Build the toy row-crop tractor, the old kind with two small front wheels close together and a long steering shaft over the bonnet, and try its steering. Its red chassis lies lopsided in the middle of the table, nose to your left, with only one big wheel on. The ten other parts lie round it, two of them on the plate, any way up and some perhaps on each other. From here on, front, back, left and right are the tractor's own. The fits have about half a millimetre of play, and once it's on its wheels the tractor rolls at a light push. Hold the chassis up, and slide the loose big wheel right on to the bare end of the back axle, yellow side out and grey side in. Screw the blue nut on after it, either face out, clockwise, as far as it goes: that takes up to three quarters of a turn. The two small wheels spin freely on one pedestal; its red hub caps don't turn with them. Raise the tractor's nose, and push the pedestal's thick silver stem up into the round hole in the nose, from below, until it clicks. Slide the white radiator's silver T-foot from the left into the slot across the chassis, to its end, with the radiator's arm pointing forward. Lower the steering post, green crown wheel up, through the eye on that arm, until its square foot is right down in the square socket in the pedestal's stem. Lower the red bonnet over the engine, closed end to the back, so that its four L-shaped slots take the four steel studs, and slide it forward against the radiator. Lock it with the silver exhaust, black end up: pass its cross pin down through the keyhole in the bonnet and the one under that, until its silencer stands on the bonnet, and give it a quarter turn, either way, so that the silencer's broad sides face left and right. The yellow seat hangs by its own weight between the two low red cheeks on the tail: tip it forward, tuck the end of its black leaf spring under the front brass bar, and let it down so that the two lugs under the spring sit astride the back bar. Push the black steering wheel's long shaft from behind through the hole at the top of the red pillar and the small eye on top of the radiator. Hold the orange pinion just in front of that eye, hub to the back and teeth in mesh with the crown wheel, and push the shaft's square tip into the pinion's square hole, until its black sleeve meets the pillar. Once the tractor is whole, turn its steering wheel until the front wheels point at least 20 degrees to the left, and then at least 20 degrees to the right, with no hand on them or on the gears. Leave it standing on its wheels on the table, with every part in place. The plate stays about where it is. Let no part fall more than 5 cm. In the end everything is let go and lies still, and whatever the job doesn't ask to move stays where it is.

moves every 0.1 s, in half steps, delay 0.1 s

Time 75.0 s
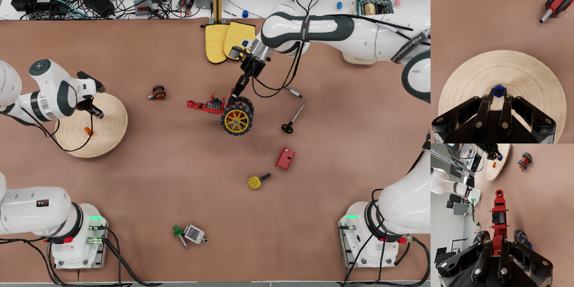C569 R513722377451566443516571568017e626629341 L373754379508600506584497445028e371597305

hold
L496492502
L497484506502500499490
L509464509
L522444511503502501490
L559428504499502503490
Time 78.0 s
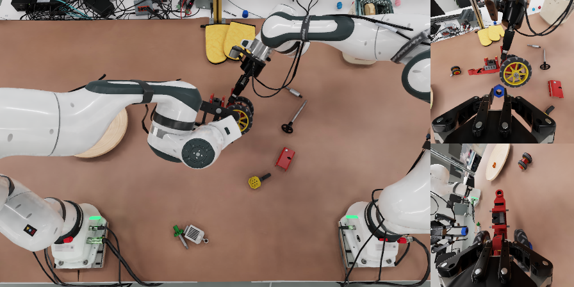C569 R513722377451566443516571568017e626629341 L503709343512581557595508469028e396593284

L589512517527494487490
L561518524516496491490
L539522526506500494490
L527520520
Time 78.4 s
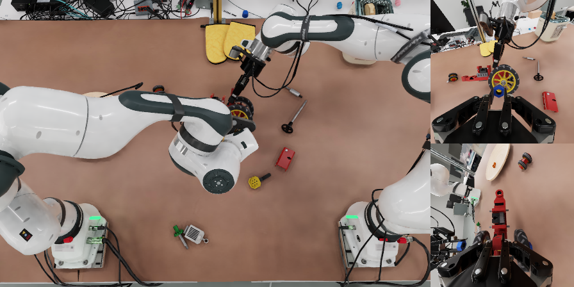C569 R513722377451566443516571568017e626629341 L513708344513571569596508474028e404597289

L521516514
L521514505
L521514500
L519516497
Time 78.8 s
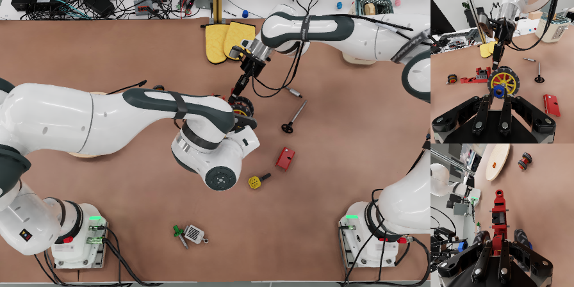C569 R513722377451566443516571568017e626629341 L514708346513570570596508474028e405598290

L516514496
L513510495
L507504496
L503498496
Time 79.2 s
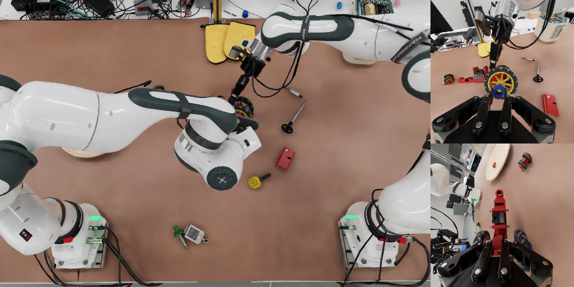C569 R513722377451566443516571568017e626629341 L516711346514571569596507473028e407599292

L499496498
L497494499
L496496500
L495496503
